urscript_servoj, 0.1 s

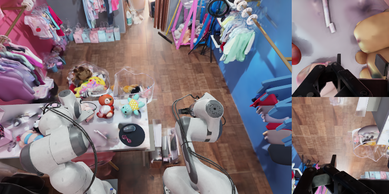R joints -4 -64 -8 -160 -4 126 -10, 345 -311 412, 48 0 -88, -1 100 0, 88. L joints -50 0 68 -140 3 137 -28, 435 401 153, -8 2 -100, -67 74 7, 63. Camera -136 -31 1270, 57 -3 -82, -6 -100 0
servoj([-0.0658, -1.1119, -0.1312, -2.7919, -0.0650, 2.1920, -0.1682]) # right
rq_move(0) # right
servoj([-0.8780, 0.0034, 1.1946, -2.4499, 0.0508, 2.3893, -0.4894]) # left
rq_move(72) # left

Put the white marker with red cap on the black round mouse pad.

servoj([-0.8654, -0.1545, 1.1249, -2.5494, 0.2106, 2.4561, -0.7228]) # left
rq_move(96) # left
